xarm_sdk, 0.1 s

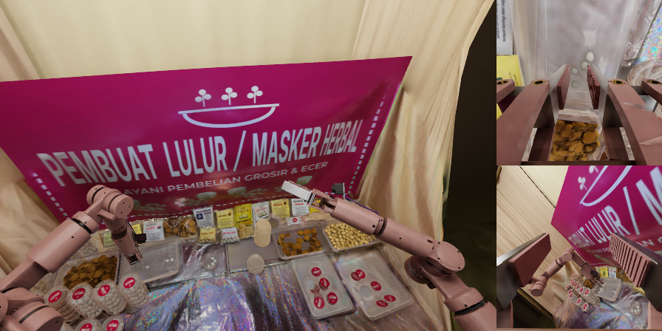R 450 -87 454, 46 88 13, 71 -28 -65, 68. L 485 384 56, 2 -1 -100, -91 -42 -1, 21. Base. Camera 57 1 833, 77 0 -63, 1 -100 0
right.set_servo_cartesian([449.5, -86.9, 454.0, -78.9, -48.8, -35.9])
right.set_gripper_position(712)
left.set_servo_cartesian([484.7, 384.1, 56.3, -179.2, -1.3, -65.3])
left.set_gripper_position(222)
base.move(0.0, 0.0, 0.0)

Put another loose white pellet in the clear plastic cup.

right.set_servo_cartesian([449.8, -87.0, 453.8, -78.9, -48.8, -35.9])
right.set_gripper_position(718)
left.set_servo_cartesian([477.6, 403.2, 42.1, -180.3, -0.2, -67.2])
left.set_gripper_position(242)
